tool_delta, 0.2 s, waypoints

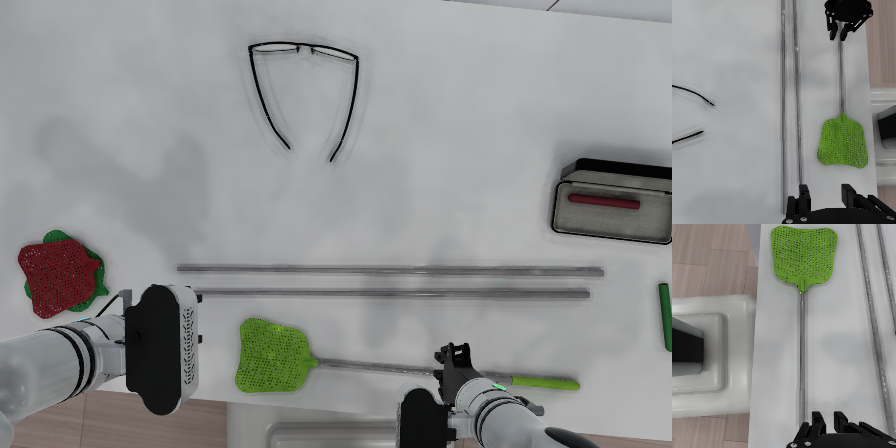R 121 809 -229, -15 99 0, 5 0 100, 17. L -181 684 -143, 24 97 -4, 0 -5 -100, 39. Camera 860, -2 100 -5, 100 2 0

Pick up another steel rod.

R413545487500492499501 L563489536498503500501
